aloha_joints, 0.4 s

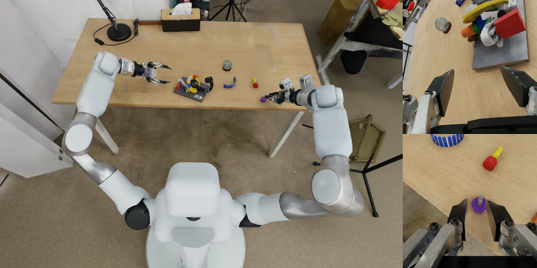R joints -60 -56 19 87 115 -27 -54, 520 -350 63, 58 42 -69, 57 -82 -1, 24. L joints 109 52 -78 -56 -78 -25 70, 636 132 74, 28 -82 -50, -74 15 -66, 59. Camera -131 -18 877, 48 -1 -88, 0 -100 1
[1.910, 0.900, -1.365, -0.985, -1.357, -0.443, 1.213, 0.59, -1.053, -0.985, 0.327, 1.512, 2.015, -0.464, -0.936, 0.24]

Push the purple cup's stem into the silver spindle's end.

[1.910, 0.900, -1.365, -0.985, -1.357, -0.443, 1.213, 0.60, -1.059, -1.024, 0.276, 1.526, 2.043, -0.428, -0.926, 0.25]
